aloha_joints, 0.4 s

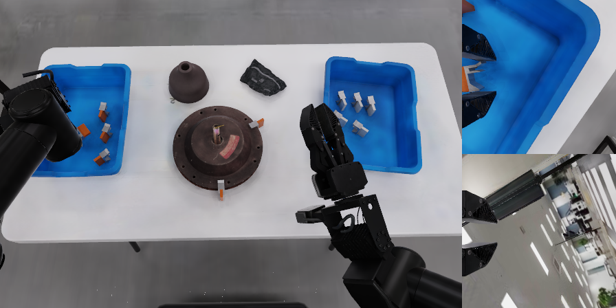R joints -14 -53 68 -105 132 53 28, 462 -157 293, 94 27 20, -33 85 40, 25. L joints -49 35 -55 -57 158 -46 62, 537 417 38, 11 13 -99, 85 50 16, 39. Camera 147 5 864, 38 -1 -93, -1 -100 0
[-0.856, 0.610, -0.966, -0.992, 2.757, -0.799, 1.080, 0.38, -0.240, -0.921, 1.183, -1.832, 2.298, 0.922, 0.497, 0.24]

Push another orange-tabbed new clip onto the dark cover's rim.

[-0.713, 0.776, -0.834, -1.382, 2.731, -0.810, 1.106, 0.00, -0.245, -0.772, 1.196, -1.817, 2.443, 0.833, 0.619, 0.24]
